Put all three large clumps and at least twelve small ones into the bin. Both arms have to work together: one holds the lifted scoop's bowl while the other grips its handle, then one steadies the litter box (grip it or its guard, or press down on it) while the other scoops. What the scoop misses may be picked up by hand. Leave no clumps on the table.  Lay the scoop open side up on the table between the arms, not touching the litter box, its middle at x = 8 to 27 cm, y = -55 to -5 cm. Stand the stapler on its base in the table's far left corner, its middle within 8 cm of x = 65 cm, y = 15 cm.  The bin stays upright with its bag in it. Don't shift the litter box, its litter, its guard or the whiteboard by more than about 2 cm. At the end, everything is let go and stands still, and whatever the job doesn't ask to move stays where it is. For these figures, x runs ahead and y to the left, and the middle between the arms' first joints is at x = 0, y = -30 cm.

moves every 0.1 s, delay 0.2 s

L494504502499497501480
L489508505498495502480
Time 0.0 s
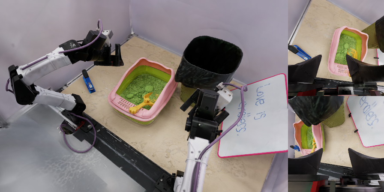C550 R554672371533559574575532442089 L464675449543559568590473466090

L477516509497489504486
L468522513495485505500
L468521512496485504500
L466521512496483504500
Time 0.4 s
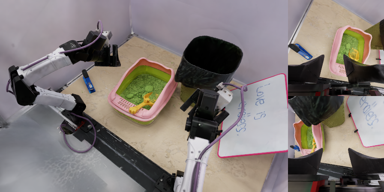C550 R554672371533559574575532442089 L461678450538562569592475471070

L466521512496483504500
L465521513496482504500
L463522514495481505500
L462523514495481505500
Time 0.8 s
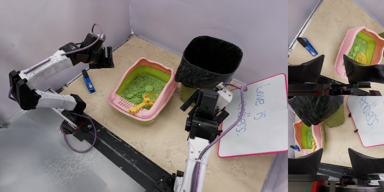C550 R554672371533559574575532442089 L451685454524567570597479487070

L464521513495482505500
L464524514495482506500
L464524514495482506500
L465523515496483506500
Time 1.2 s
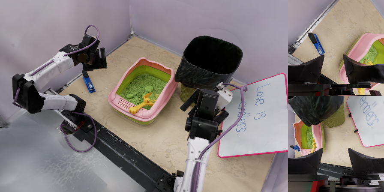C550 R554672371533559574575532442089 L439692458507572569598484507070

L465522517497483506500
L466521519498483506500
L467520519499484506500
L471520517500486506500
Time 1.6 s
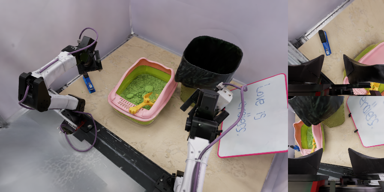C550 R554672371533559574575532442089 L429701461491577563596491526070

L477517515501490505500
L482514514502492504500
L485511513502493504500
L487508512503494504500
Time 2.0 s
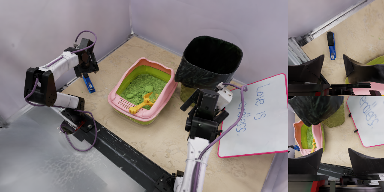C550 R554672371533559574575532442089 L421708464479579557592497539070

L490505510503496503500
L491505508503496503500
L493505507502497502500
L493507506502498502500
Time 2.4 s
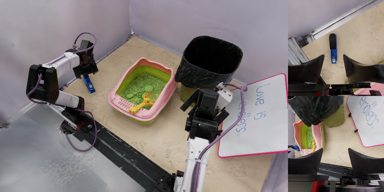C550 R554672371533559574575532442089 L418712465475579556591498542070

L493508506502498502500
L494507506502498502500
L496503506502498502500
L496500506502498502500
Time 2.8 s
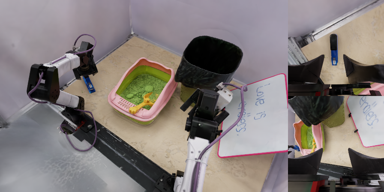C550 R554672371533559574575532442089 L417715466474579556590499544070

L496499505502498502500
L496499504502498502500
L496499504502499502500
L496499504
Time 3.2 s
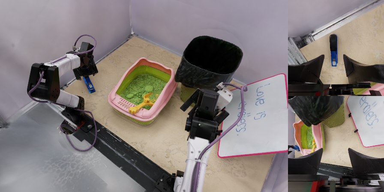C550 R554672371533559574575532442089 L417715466474579556590499544070

L496499503
L497499502
L497500501
hold
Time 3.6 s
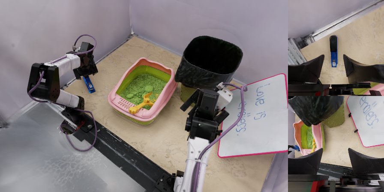C550 R554672371533559574575532442089 L417715467473578557590499544070

hold
hold
hold
hold
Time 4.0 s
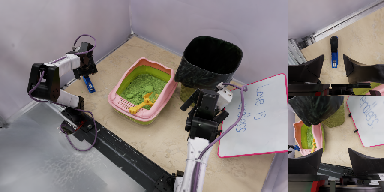C550 R554672371533559574575532442089 L416715467472577557589500545070

L501507499
L501513499
L501514499
L502512501
L503508504
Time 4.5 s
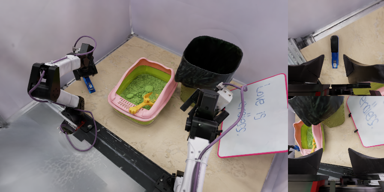C550 R554672371533559574575532442089 L416718466472578556590501545070

L503508504
L503508503
L503507503
L503507503
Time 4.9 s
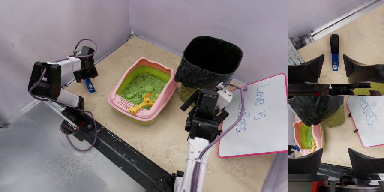C550 R554672371533559574575532442089 L416722466472578556589501545070

L503506503
L503503503
L503500503
L503498503
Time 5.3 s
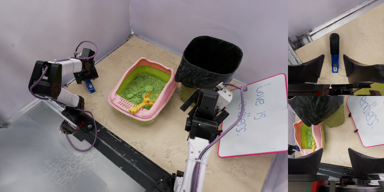C550 R554672371533559574575532442089 L416724466471578556589501545070

L503499502
L502499501
L502499501
hold
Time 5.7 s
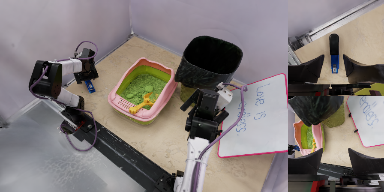C550 R554672371533559574575532442089 L416724467472578556589500545070

hold
L501499500500499499460
L501500500500499499460
L500500500500499500460
L500500500500500500468
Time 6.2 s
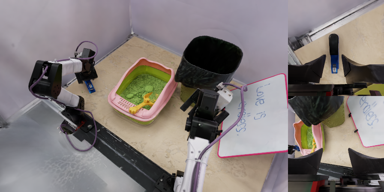C550 R554672371533559574575532442089 L416724467472577557589500545046

L500499500499500500473
L500499500499500500477
L500499500499500500477
L500499500499500500477
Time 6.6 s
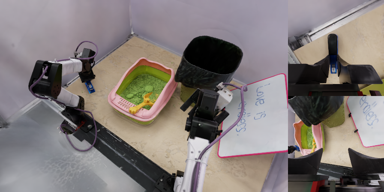C550 R554672371533559574575532442089 L416724467472577557589500545024

hold
hold
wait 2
L502493501
L503487503500501500490
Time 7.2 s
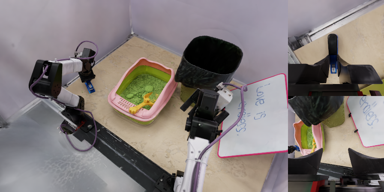C550 R554672371533559574575532442089 L416724467471578556589500545024

L509475511501504500490
L516463521503506499490
L525464533504510498490
L530472539504512498490
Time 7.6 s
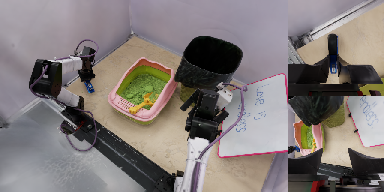C550 R554672371533559574575532442089 L417722467471579554589503545024

L530484537503514499490
L531490538503515499490
L533489542505515499490
L536485549507516498490
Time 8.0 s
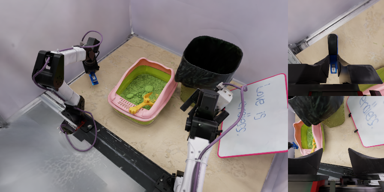C550 R554672371533559574575532442089 L424716475476580555593503536024

L532484544509514497490
L532483545510514496490
L533484545510514497490
L537484551509516497490
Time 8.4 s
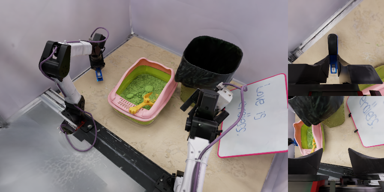C550 R554672371533559574575532442089 L431717484482582554597504526024

L534484545509514497490
L533483545509514496490
L534482544509514496490
L538482549509516496490
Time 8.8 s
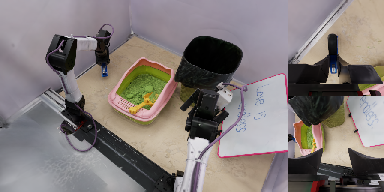C550 R554672371533559574575532442089 L439717494489582556599503514024

L534483542509514496490
L534483542509515496490
L535482543509515496490
L539482549509517496490
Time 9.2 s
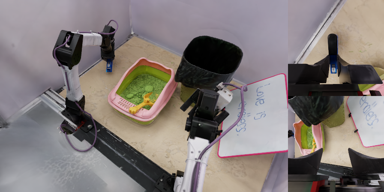C550 R554672371533559574575532442089 L447718504496582557600502503024

L534483540509515496490
L534484538508515497490
L535483538507515497490
L539481546508517497490
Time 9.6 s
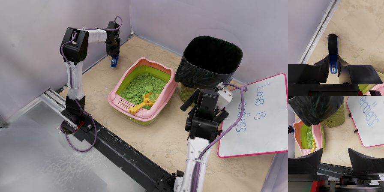C550 R554672371533559574575532442089 L454718514503581558600501493024

L534482538507515497490
L532484533506515497490
L533484533505516497490
L537483539506517497490
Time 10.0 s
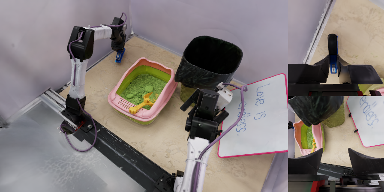C550 R554672371533559574575532442089 L463717525511580559598501481024

L533483533506515497490
L533488530505515497490
L531490527504515498490
L532491529505515497490
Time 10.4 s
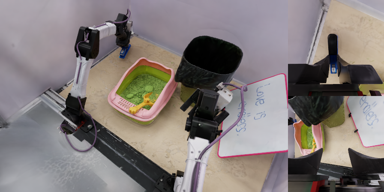C550 R554672371533559574575532442089 L470718535517580558596500471024

L525490521505512497490
L520494513504511497490
L517493511505509497490
L518492514506508496490
